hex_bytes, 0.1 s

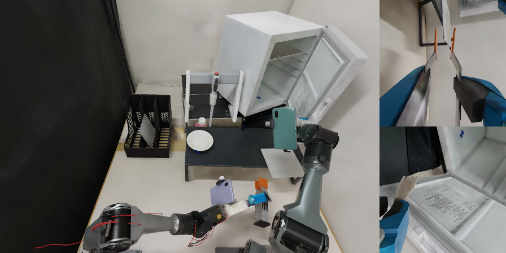R 474 535 524, 31 57 76, -10 -77 62, 13. L 291 711 280, 88 18 44, 23 -97 -5, 49. Camera 885, 1 72 69, 100 -2 0

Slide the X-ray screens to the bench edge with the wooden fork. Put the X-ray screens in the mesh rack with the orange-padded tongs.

800800800800800800FFF7DA7EA8397E580D7DFA14
